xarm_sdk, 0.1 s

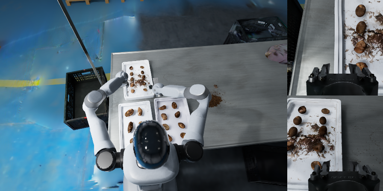R 700 -117 110, 64 3 -77, 5 -100 0, 49. L 716 159 106, 34 3 -94, 4 -100 -2, 48. Camera -146 28 1374, 51 -3 -86, -9 -100 -2
right.set_servo_cartesian([700.1, -116.6, 109.7, 179.7, -39.9, 3.3])
right.set_gripper_position(406)
left.set_servo_cartesian([716.5, 158.9, 106.0, -179.0, -20.2, 2.2])
left.set_gripper_position(401)

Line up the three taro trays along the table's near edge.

right.set_servo_cartesian([705.2, -116.7, 106.7, 179.7, -39.8, 2.4])
right.set_gripper_position(411)
left.set_servo_cartesian([716.5, 158.9, 106.0, -179.0, -20.3, 2.2])
left.set_gripper_position(412)
